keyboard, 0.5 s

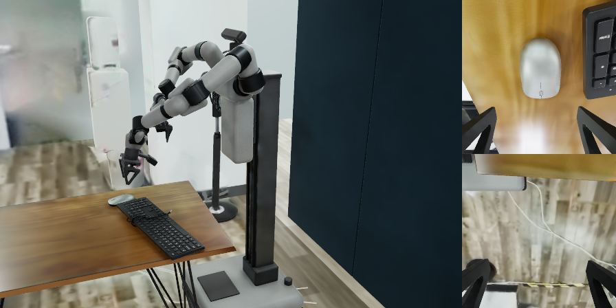R -335 637 1915, 1 100 0, -92 1 -38, 89. L -427 720 1680, -24 97 -9, 38 1 -92, 73. Base. Camera 822, 0 34 94, 100 0 0

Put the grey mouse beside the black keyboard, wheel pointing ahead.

esc
